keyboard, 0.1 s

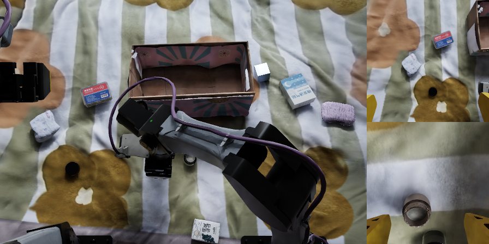R -48 810 234, -7 100 5, 5 -5 100, 64. L -295 512 286, 0 87 48, 100 0 0, 93. Camera 865, 1 93 38, 100 -1 0

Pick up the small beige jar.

R> d1 f4 s1 x1
